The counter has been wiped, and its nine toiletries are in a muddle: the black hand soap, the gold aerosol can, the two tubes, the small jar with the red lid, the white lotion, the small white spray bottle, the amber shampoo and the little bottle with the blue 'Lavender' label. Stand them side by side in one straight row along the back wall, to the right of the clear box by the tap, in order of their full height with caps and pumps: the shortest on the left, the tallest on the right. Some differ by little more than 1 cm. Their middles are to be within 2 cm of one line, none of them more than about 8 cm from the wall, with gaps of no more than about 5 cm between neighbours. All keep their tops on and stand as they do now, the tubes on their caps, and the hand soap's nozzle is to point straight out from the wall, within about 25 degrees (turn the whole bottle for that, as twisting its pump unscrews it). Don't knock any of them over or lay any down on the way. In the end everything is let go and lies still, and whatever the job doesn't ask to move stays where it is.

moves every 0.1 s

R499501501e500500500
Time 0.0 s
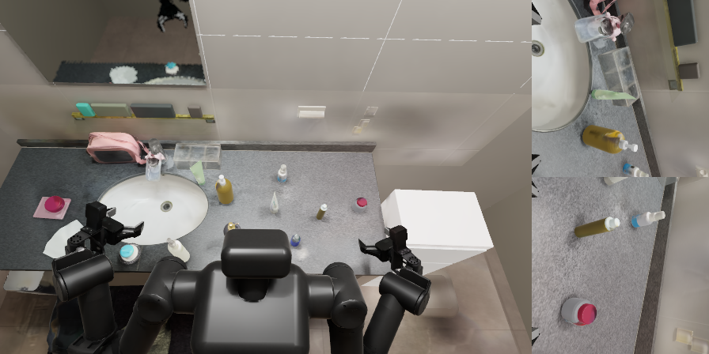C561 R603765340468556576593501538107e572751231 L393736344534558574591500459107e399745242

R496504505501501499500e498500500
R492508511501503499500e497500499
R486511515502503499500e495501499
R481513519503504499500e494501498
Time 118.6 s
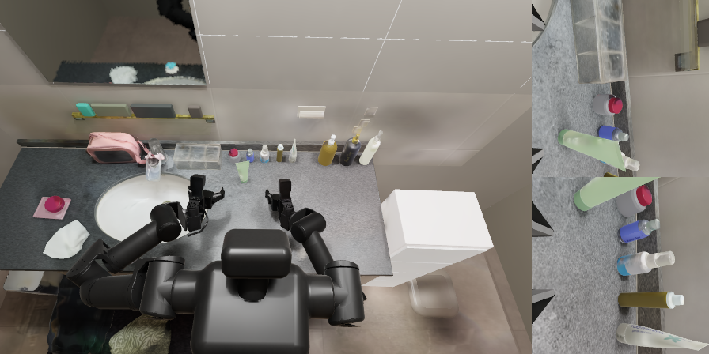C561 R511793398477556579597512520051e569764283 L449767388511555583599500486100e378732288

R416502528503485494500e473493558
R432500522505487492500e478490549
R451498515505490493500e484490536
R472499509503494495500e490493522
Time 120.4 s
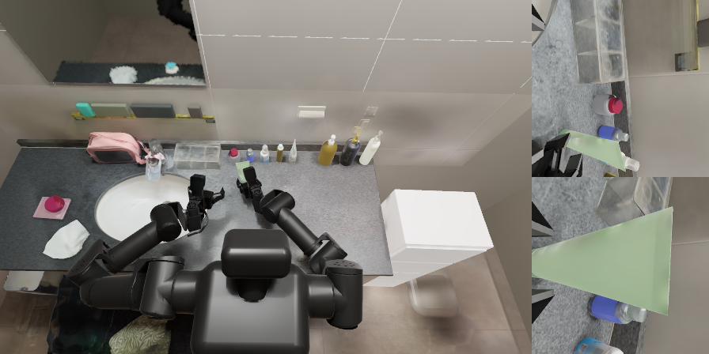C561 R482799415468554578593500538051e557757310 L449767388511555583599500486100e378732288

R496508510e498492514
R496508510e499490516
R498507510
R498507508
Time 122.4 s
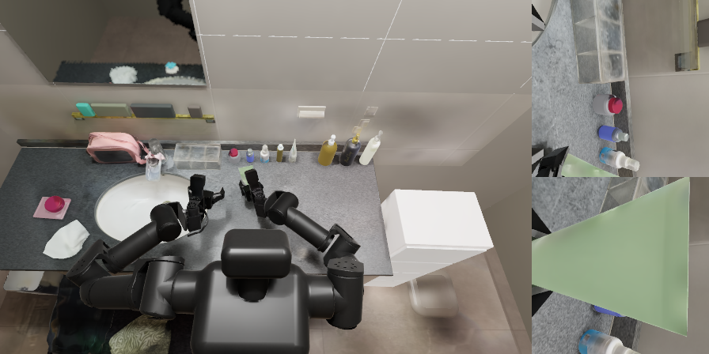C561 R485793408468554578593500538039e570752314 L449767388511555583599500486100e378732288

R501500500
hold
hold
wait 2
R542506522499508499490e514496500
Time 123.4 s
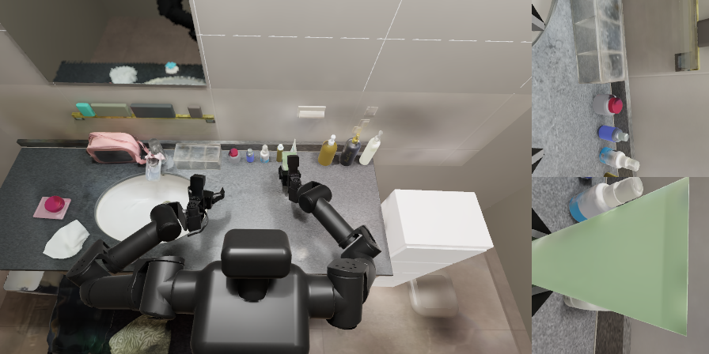C561 R542793430495555583600501505039e585747312 L449767388511555583599500486100e378732288

R608486528502517498490e528486495
R519496505501503501490
R496502500
R499501500
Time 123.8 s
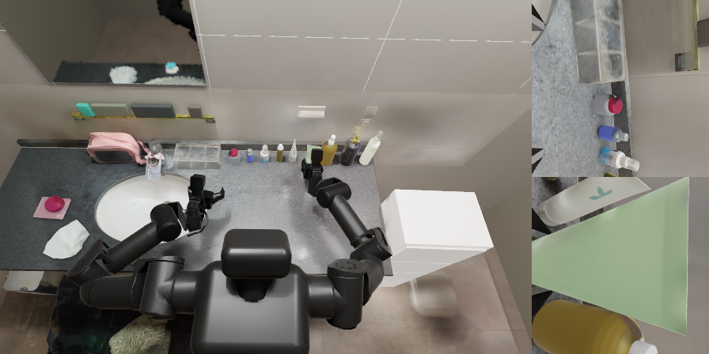C561 R559791434503554584600501497039e591744311 L449767388511555583599500486100e378732288

hold
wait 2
R500504504
R500506509
R501506511
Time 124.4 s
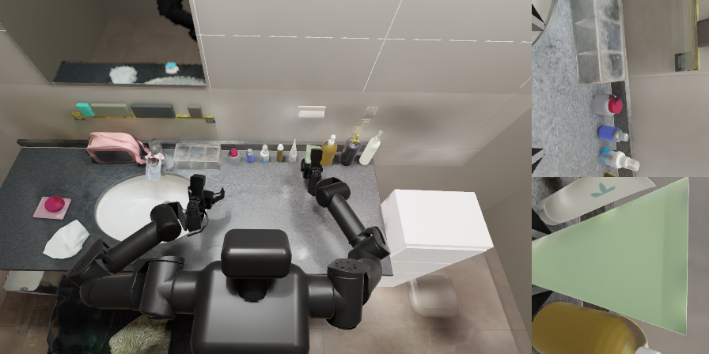C561 R558793436502554584600501497039e589744313 L449767388511555583599500486100e378732288

R501505512
R501506512
R500506512
R500505512
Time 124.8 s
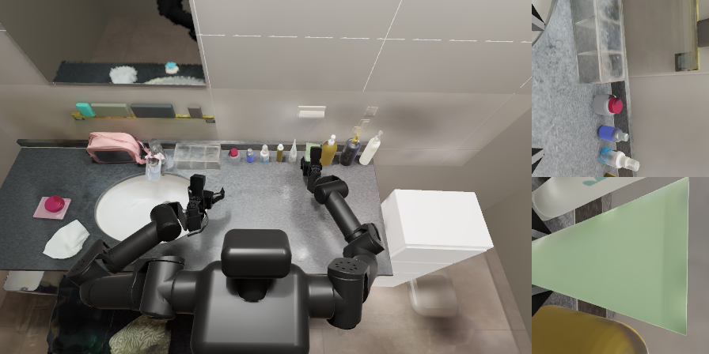C561 R559796441502554584600501497039e585744316 L449767388511555583599500486100e378732288

R500505512
R501506512
R501506512
R501506512
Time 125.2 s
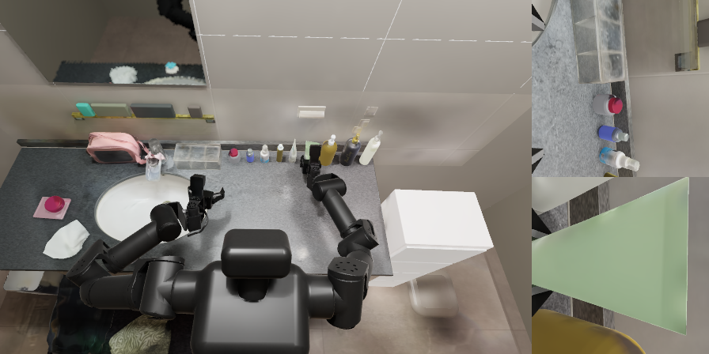C561 R559799445502554584600501497039e581743320 L449767388511555583599500486100e378732288

R500506512
R501507510
R501507508
R501505505
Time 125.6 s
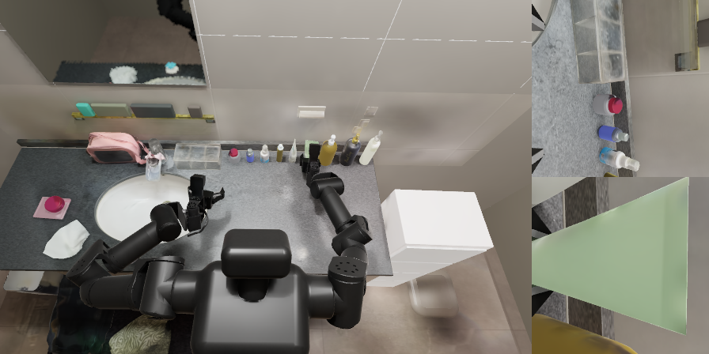C561 R559802448502554584600501497039e577742323 L449767388511555583599500486100e378732288

R500503503
R500502501500500499506
hold
R500501499499500500514
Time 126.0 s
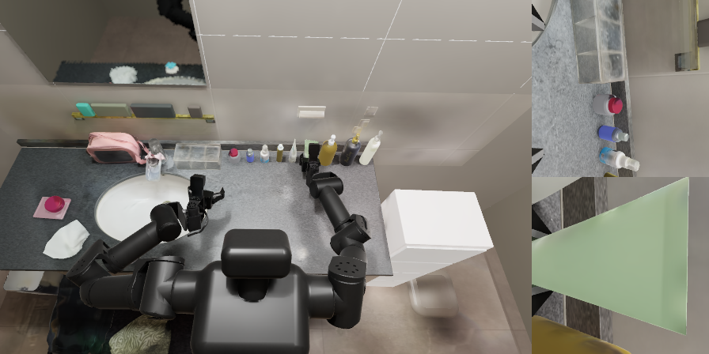C561 R559802449503554584600500497040e576742324 L449767388511555583599500486100e378732288

R500501499499500500512
R501498497500500500509
R500495494
R500492485
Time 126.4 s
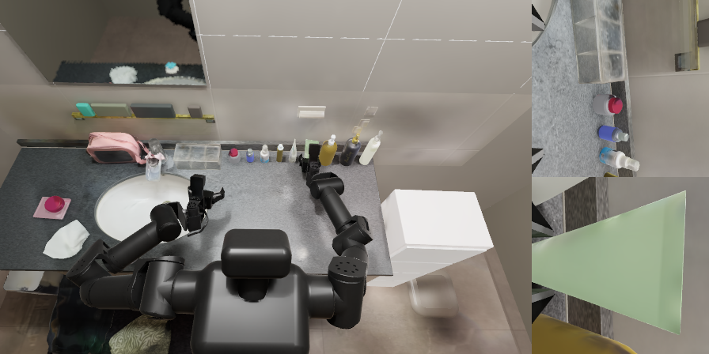C561 R559801447503554584600500497050e578742322 L449767388511555583599500486100e378732288

R499488479
R499483471
R498480466
R499479464
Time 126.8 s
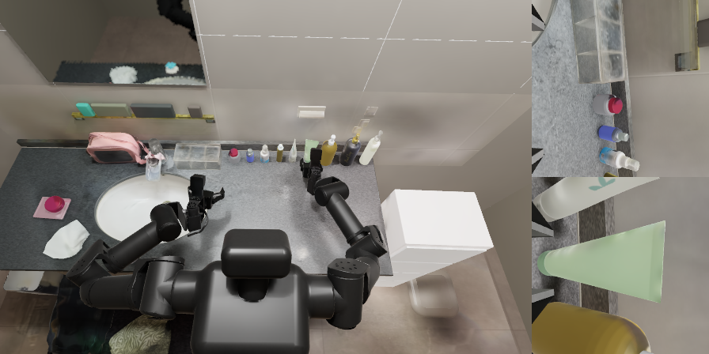C561 R559793436503554584600500496050e589744313 L449767388511555583599500486100e378732288

R498478464
R498481468
R498484473
R499490481499500500540
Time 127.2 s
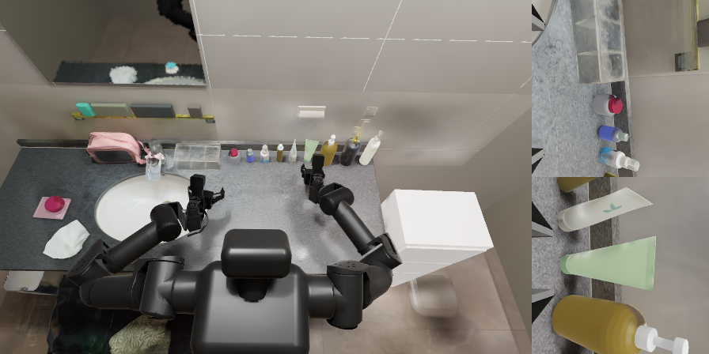C561 R558786424503554584600500496056e597744304 L449767388511555583599500486100e378732288

R500493487500500500540
R500496493500499500538
R500499497500500500519
R500500500500500500508
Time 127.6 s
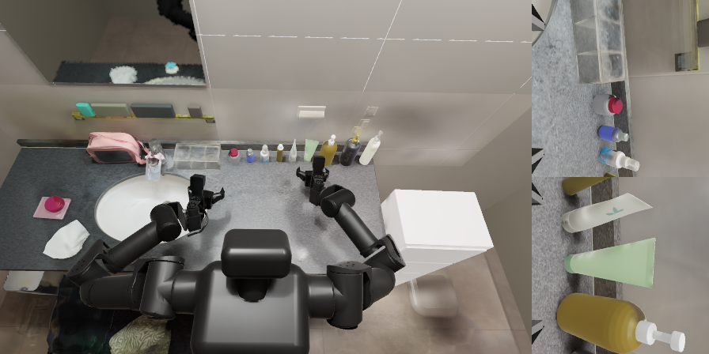C561 R558785422503554584600500496099e599743302 L449767388511555583599500486100e378732288

hold
hold
hold
hold
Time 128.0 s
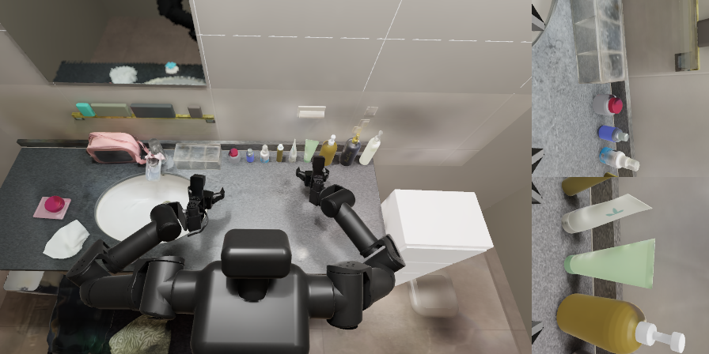C561 R558785422503554584600500497100e599743302 L449767388511555583599500486100e378732288

hold
hold
hold
hold
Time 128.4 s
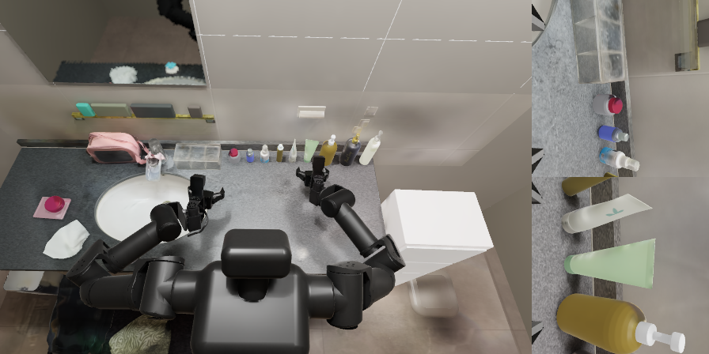C561 R558785422503554584600500497100e599743302 L449767388511555583599500486100e378732288

hold
hold
hold
hold
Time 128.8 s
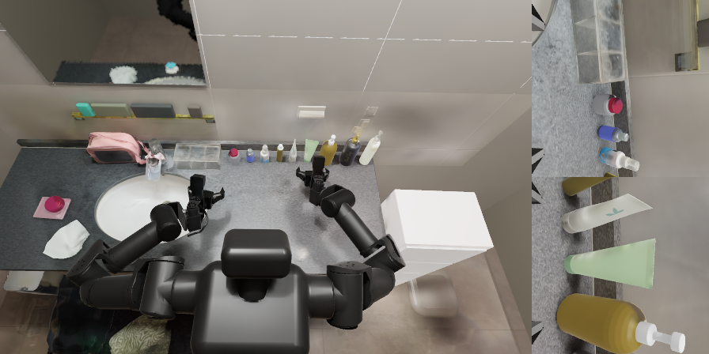C561 R558785422503554584600500497100e599743302 L449767388511555583599500486100e378732288

done
